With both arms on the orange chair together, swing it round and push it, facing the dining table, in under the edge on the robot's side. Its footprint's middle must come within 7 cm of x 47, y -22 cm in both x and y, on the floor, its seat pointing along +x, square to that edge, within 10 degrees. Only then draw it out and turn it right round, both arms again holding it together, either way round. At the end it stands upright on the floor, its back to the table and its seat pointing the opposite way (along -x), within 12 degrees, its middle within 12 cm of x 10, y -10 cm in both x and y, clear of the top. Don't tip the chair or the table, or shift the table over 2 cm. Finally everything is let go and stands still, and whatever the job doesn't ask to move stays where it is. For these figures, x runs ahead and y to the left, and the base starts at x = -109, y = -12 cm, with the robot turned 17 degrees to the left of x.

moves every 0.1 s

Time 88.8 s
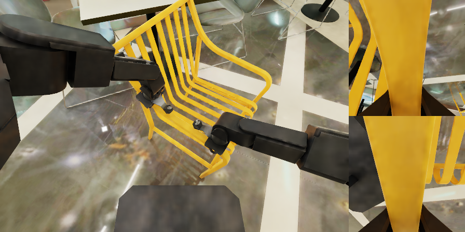C560 R537652296501599489560508579028e606579273 L470644348477594524436503423027e440541310

R465491503502507502490 L483487526502506500490
R465492503502507502490e477505514 L484486527502507501490
R466491504502507502490e476502517 L484486528503507501490e496491501
R466490505502506501490 L484485529503506501490e494493500
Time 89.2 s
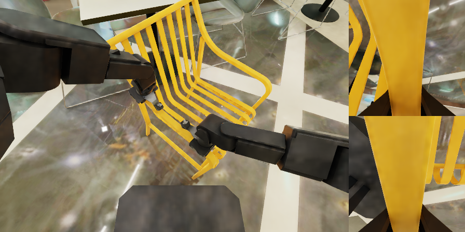C560 R526652295500599489568508573028e597582276 L464644353479595525428503430027e438540310

R466490507502506501490 L485488526503505500490
R465491505502506501490 L483491524503505500490
R464492505502507502490e471498518 L484488525503506500490
R464492505501507502490e470495520 L484485525503506501490
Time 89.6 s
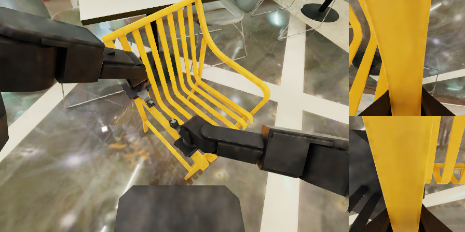C560 R514652295499599490575507566028e586586279 L457644358482595527422503437027e436539310

R465491508502505501490 L484485526503505501490e493494499
R463490509503506502490 L482486527503505501490e491498498
R465490509502505502490 L484488525503504499490
R464490508502505502490e468492516 L483489524503504500490
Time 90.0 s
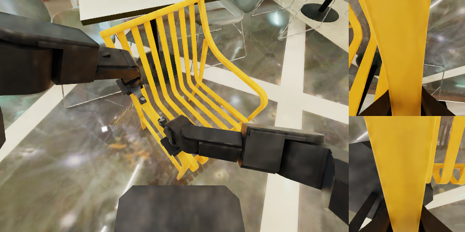C560 R500652295499599490581507558028e572587283 L451644364485595529416503445027e434540309

R462490508502506502490e466490518 L482489524503505500490
R462487509502505501490 L482487524503505501490e494497499
R462488508502505502490 L480486523502505501490e492499498
R463488509502505502490 L481489522503503500490
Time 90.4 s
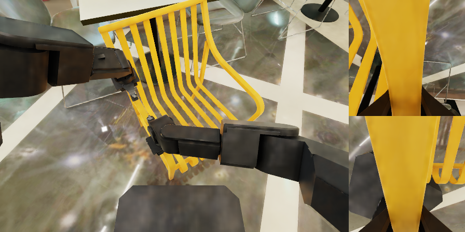C560 R489652295499600490585506552027e561586286 L446644369487595530412503453027e432541308

R475489509502503503490e478489511 L486489518503501500490
R475489508502503503490e479487512 L487488517503501500490
R476488509503502502490 L488489518502502500490
R472488508502503502490 L486488519503502501490
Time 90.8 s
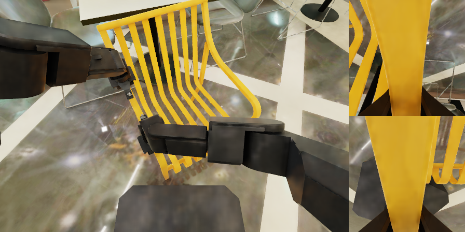C560 R481652296498600491588506547028e552584288 L441644372490595531410504457027e431542308

R480487508502502502490 L489486516503501501490e494499498
R482487507502501502490 L491487514e493500498
R483487508502501503490e488488509 L492488514503499499490
R483488507502501503490e487487510 L491488514502500500490
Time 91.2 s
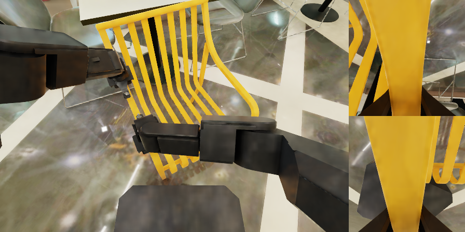C560 R477652296498599490590506544028e547583289 L439644373490595531408504460027e429543307

R483488508502501502490 L491487515
R485488507502500502490 L491487514
R485488507502500503490 L492488514503500501490
R484488507502501503490 L492488514
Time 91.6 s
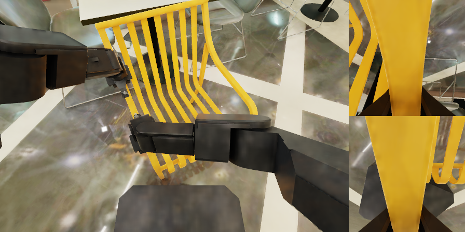C560 R475652296498600491590506543028e544582289 L438644374491595531408504461027e429543307

R484487507502501503490 L492487514
R487487506502500503490 L493487512e497496500
R490487506501500503490e495491506 L495488511e497496500
R490487506501500503490e496491506 L496488511
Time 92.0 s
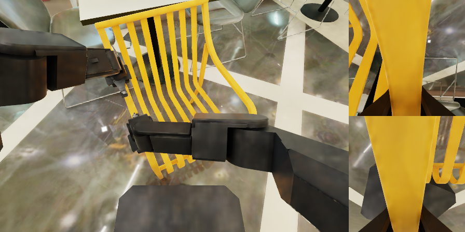C560 R473652297498600490591506542028e543582290 L437644374491595531408503462027e429544307

R491486506502499502490 L496488511
R500500500500500500490 L500500500500500500490
R500500500
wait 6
R501499501500500500528 L500500500500500500529
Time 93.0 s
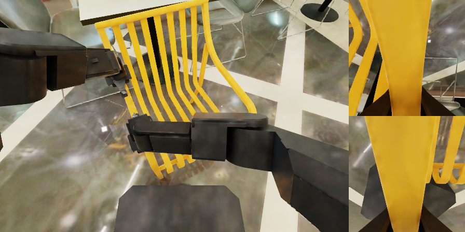C560 R473652297498599490591506542028e542582290 L437644374491594531408504462028e429544307

R501499501500500500528 L500499500500500500529
R501499501501500500525 L500499500500500500527
R502502497500500499506 L503501498499501500508
R502503496 L503502497
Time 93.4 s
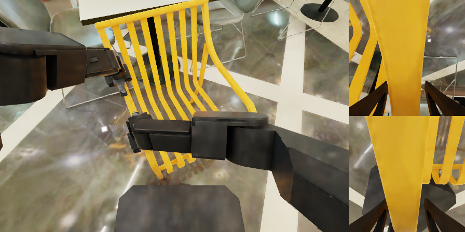C560 R472651298497600491591507541053e542581290 L437643375490594532408504462055e429544307

R501502497 L501502497
R501501498 L500501498
R501493499500500499531 L502494495500500500531
R501485500500500500531 L502486493500500500531
R499467502501498501519 L508468488499502498519
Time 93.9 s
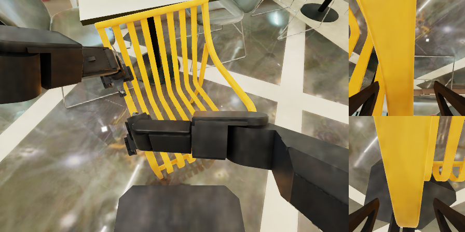C560 R472648296498599489591506541082e542579292 L435640373488594531408501460083e425541306

R500452508 L510454486
R501445511 L515448485501503497500
R503447509e504459528 L518450482500503497500
R502469504e503472518 L518473484499504497500
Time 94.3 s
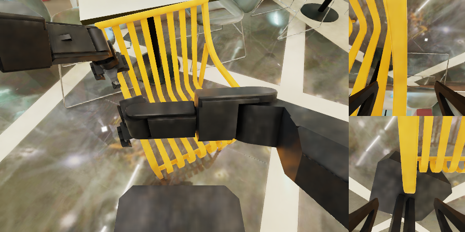C560 R472629298497599490591507541083e543569299 L436622369488594532409502460084e415528304

R502487507503498500500 L514490492499504497500
R503502498 L507501495
R504503498 L505502495
R503502499 L504502495
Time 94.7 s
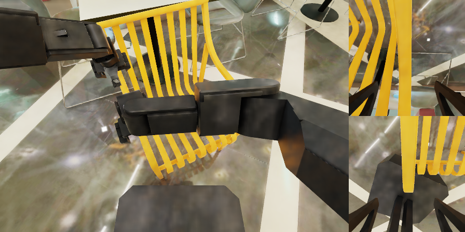C560 R472627300497600492590507543083e543566301 L438620368490594533408503461084e414526304

R504502499 L504502495
R503502500 L503502496
R502501500 L502501497
L501501498
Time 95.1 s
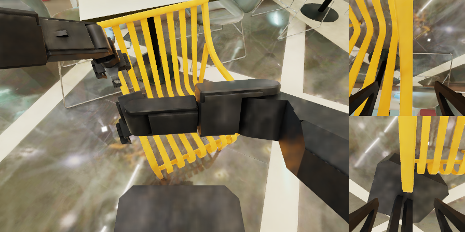C560 R472627299497600491590507542083e544566301 L439620368490594532408504462084e414526304

hold
hold
hold
hold
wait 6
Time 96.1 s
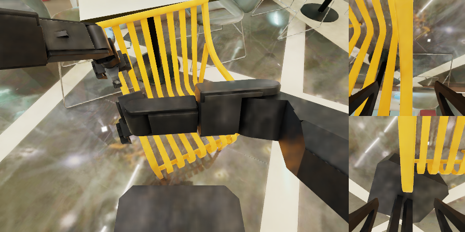C560 R472627299497600491590507542083e544566301 L439621368491594532408504462084e414526304

hold
hold
hold
hold
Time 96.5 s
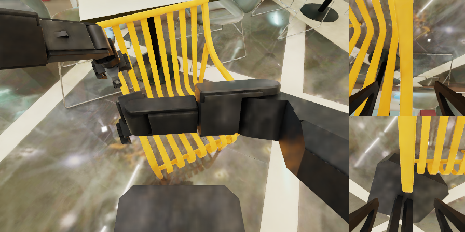C560 R472627299497600491590507542083e544566301 L439621368491594532408504462084e414526304

done
